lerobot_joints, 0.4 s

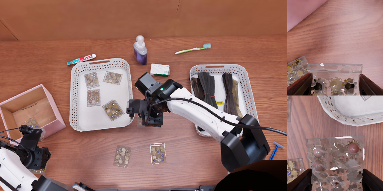R joints 42 109 85 -56 -10 -44, 279 32 108, 1 23 -97, 100 -6 -1, 52. L joints 59 76 51 -61 13 66, 148 421 112, 23 -6 -97, -14 -99 3, 52. Camera 6 58 896, 42 -1 -91, -3 -100 0
{"right_j1.pos": 41.6, "right_j2.pos": 109.4, "right_j3.pos": 85.2, "right_j4.pos": -56.2, "right_j5.pos": -9.8, "right_j6.pos": -44.4, "right_grip.pos": 57, "left_j1.pos": 58.7, "left_j2.pos": 76.2, "left_j3.pos": 51.2, "left_j4.pos": -60.8, "left_j5.pos": 12.9, "left_j6.pos": 65.9, "left_grip.pos": 57}

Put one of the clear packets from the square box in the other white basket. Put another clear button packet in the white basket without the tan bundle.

{"right_j1.pos": 46.6, "right_j2.pos": 122.5, "right_j3.pos": 104.8, "right_j4.pos": -62.4, "right_j5.pos": -4.2, "right_j6.pos": -20.1, "right_grip.pos": 13, "left_j1.pos": 44.3, "left_j2.pos": 77.0, "left_j3.pos": 57.2, "left_j4.pos": -63.8, "left_j5.pos": 10.2, "left_j6.pos": 49.2, "left_grip.pos": 11}
